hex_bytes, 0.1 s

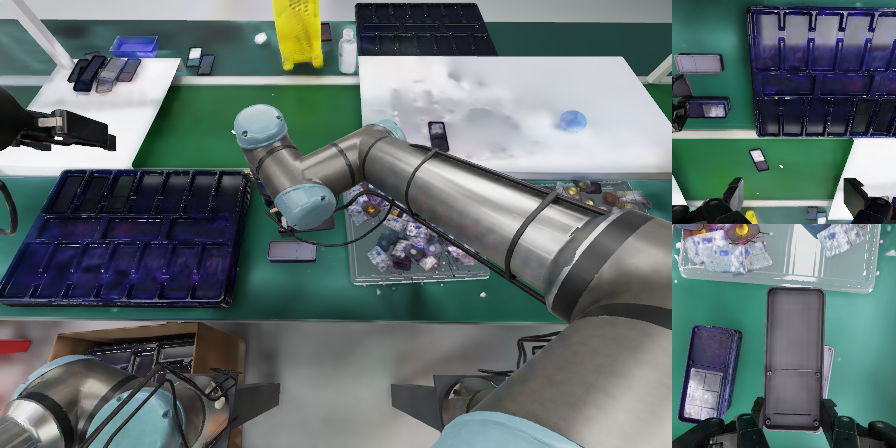R -111 627 329, 0 100 0, 13 0 -99, 52. L -366 326 299, -1 87 49, -100 0 -1, 88. Camera 762, 0 89 46, 100 0 0

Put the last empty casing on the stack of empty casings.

7D28188AD7FD80281DDCB800800800800800800000
